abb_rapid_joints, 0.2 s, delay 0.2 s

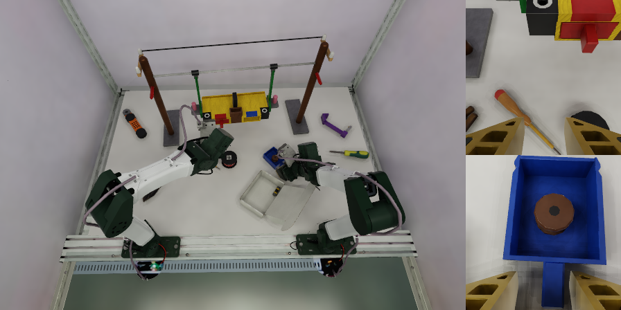R joints 14 83 29 -1 -16 -22, 297 -189 18, 47 40 -79, 65 -76 1, 35. L joints -47 88 64 -31 -36 -40, 331 97 157, 74 7 -67, 9 -100 0, 29. Camera -172 10 950, 50 0 -87, -1 -100 -1
T_ROB_R: MoveAbsJ [13.6,83.4,29.4,-1.0,-16.1,-22.2], vmax, fine, tool0;
T_ROB_R: g_MoveTo 35.4;
T_ROB_L: MoveAbsJ [-46.7,88.4,64.1,-31.3,-36.0,-40.4], vmax, fine, tool0;
T_ROB_L: g_MoveTo 28.6;

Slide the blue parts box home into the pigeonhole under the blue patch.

T_ROB_R: MoveAbsJ [13.3,84.3,29.1,1.3,-15.3,-20.2], vmax, fine, tool0;
T_ROB_R: g_MoveTo 34.2;
T_ROB_L: g_MoveTo 29.6;
